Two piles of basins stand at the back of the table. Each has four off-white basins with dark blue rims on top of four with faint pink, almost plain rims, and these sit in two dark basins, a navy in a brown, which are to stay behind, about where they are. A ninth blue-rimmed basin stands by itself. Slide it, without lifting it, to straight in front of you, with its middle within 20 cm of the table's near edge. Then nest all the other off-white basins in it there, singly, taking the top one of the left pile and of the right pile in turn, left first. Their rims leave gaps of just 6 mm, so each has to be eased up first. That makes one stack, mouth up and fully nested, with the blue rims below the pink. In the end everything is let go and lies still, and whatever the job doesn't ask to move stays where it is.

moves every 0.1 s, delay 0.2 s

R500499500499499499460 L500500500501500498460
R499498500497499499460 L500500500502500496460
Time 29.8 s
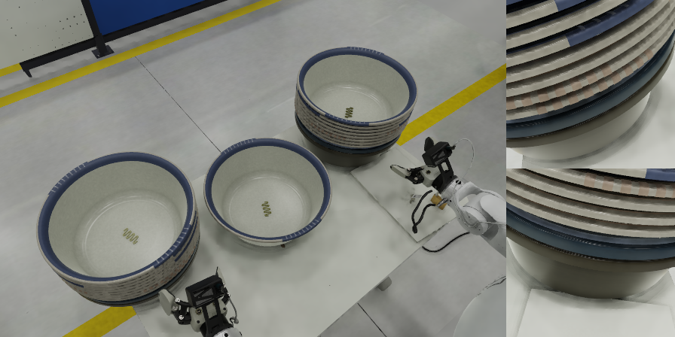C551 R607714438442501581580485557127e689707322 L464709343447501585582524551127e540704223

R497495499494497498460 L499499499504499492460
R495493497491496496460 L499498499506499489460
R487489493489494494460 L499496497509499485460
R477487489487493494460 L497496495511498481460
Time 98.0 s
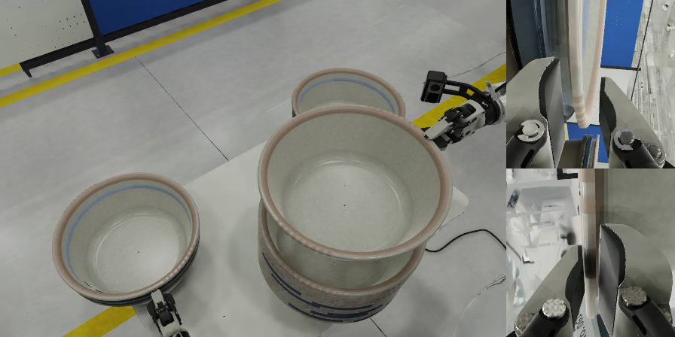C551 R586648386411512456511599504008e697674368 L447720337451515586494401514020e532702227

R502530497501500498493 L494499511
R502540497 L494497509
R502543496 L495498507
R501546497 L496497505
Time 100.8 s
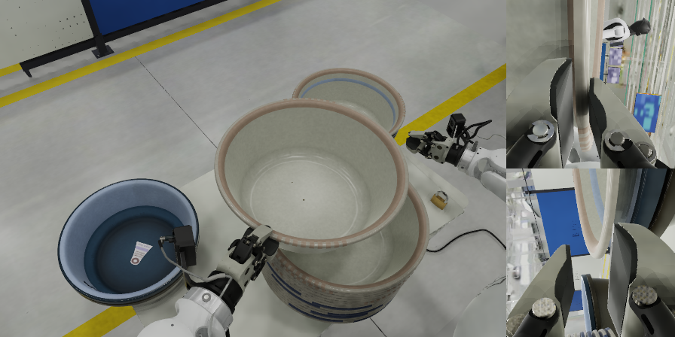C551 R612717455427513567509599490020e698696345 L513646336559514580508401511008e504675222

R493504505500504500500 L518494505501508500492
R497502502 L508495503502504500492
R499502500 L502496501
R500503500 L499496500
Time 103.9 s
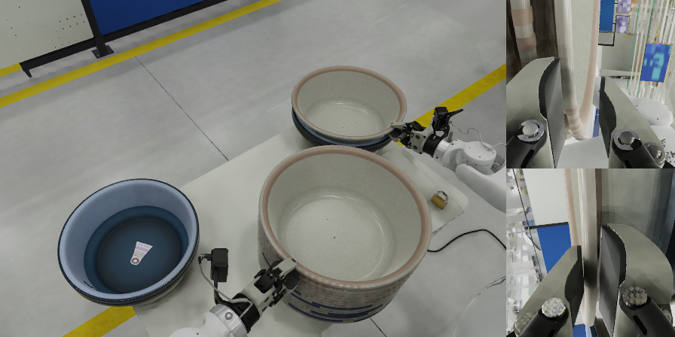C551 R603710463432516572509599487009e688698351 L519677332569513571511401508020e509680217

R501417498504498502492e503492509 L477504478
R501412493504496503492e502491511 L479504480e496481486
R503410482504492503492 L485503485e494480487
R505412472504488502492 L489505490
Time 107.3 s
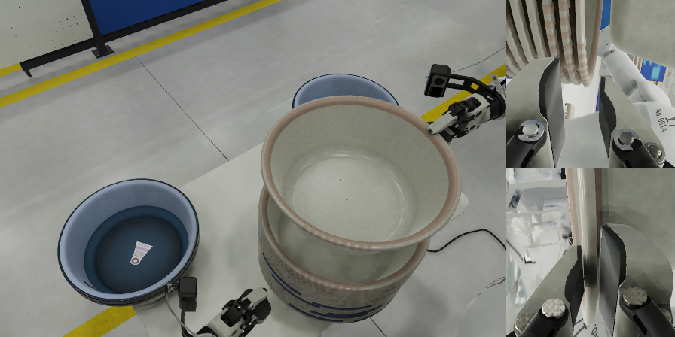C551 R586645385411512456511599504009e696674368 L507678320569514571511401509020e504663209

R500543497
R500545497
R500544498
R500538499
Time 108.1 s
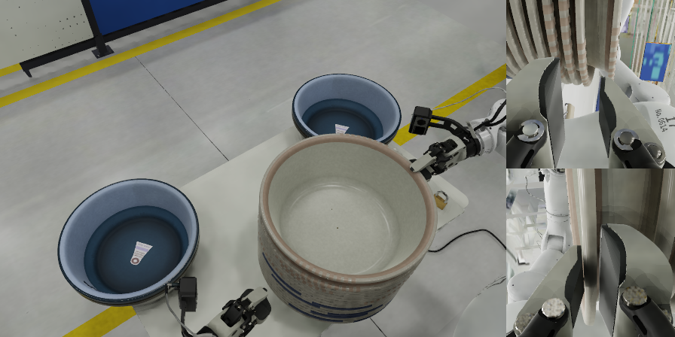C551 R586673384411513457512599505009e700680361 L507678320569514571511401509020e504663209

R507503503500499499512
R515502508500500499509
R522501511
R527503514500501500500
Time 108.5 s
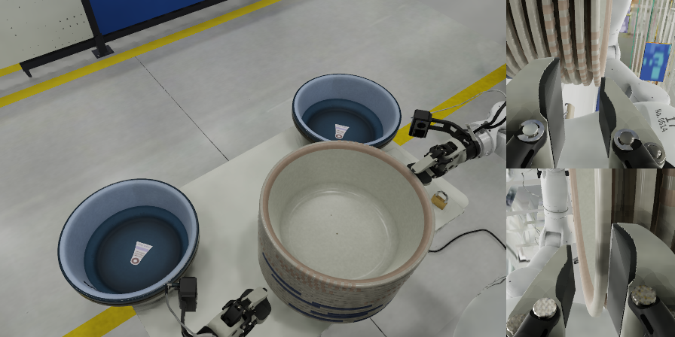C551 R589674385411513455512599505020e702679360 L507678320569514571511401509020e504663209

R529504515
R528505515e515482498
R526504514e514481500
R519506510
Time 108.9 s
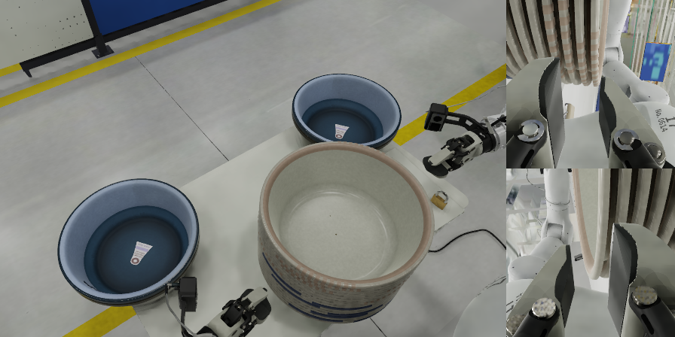C551 R600673391411511456509599505020e706675359 L507678320569514571511401509020e504663209

R512504506
R506503503
R502503501
R501503500e502495501
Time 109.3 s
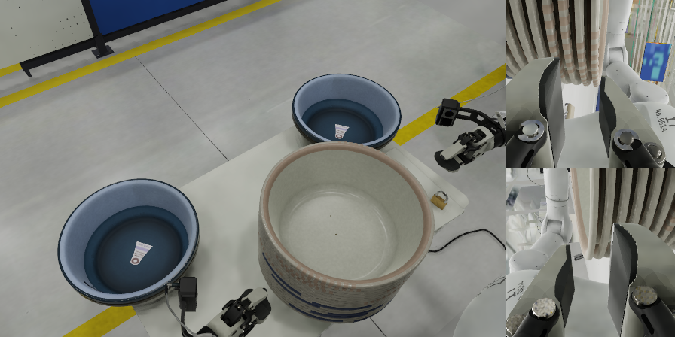C551 R606674394411512456511599505020e709671359 L507678320569514571511401509020e504663209

R500503499
R500504500
R500503499
R500502499
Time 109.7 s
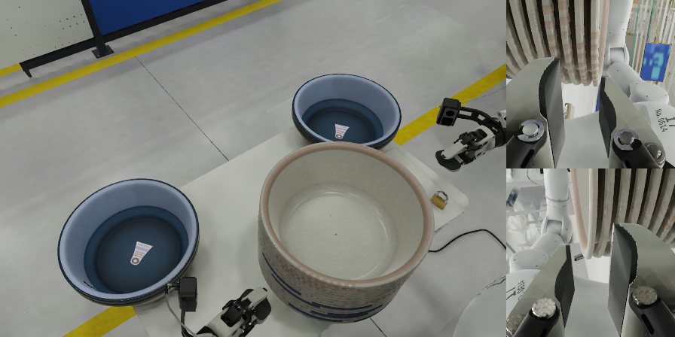C551 R606674394411512456511599505020e709670359 L507678320569514571511401509020e504663209

hold
hold
hold
hold
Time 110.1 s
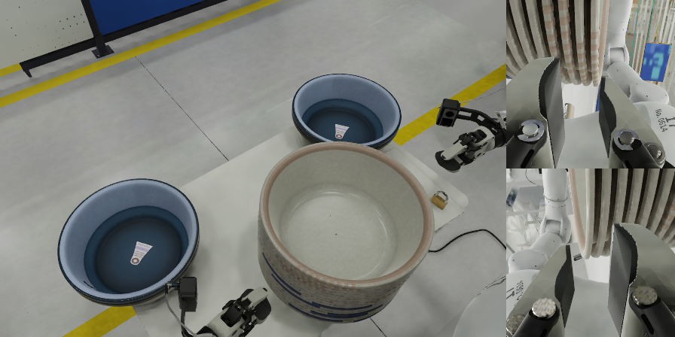C551 R606674394411512456512599505020e710670359 L507678320569514571511401509020e504663209

hold
hold
hold
hold
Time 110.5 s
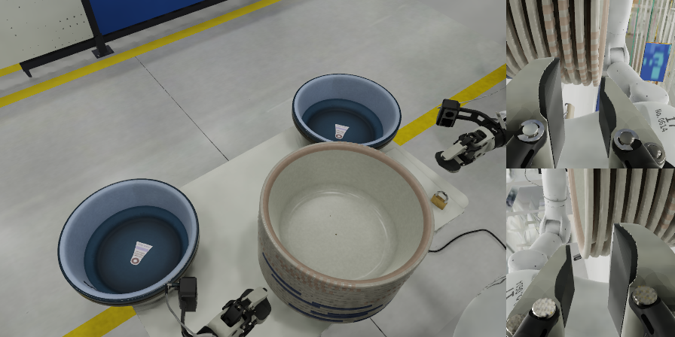C551 R606674394411513456512599505020e710670359 L507678320569514571511401509020e504663209

hold
hold
hold
hold
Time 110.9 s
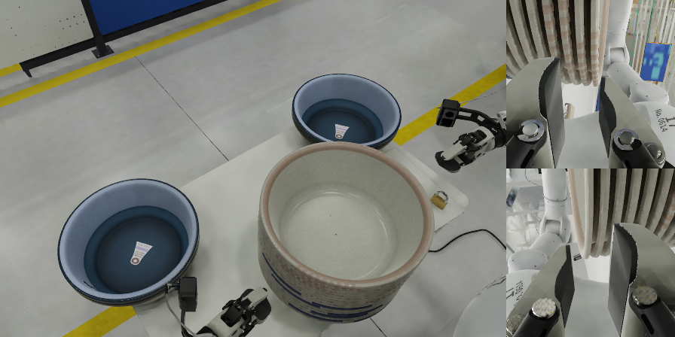C551 R606674394411513456512599505020e710670359 L507678320569514571511401509020e504663209

done
